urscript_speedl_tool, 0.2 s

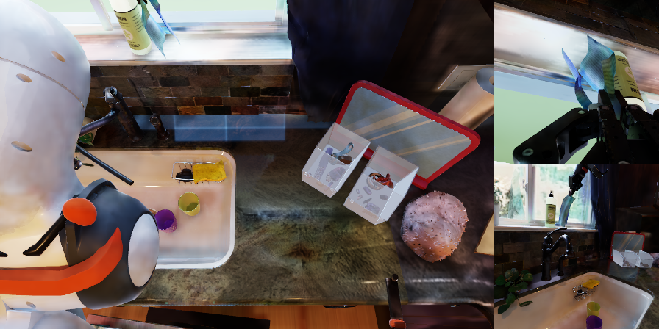R -234 367 611, -12 92 38, -96 -1 -28, 9. Camera 850, -1 88 47, 100 1 0

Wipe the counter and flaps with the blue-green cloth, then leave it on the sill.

speedl(in_tool([-0.008, -0.079, 0.077, -0.05, -0.09, -0.13]), a=5)
rq_move(255)
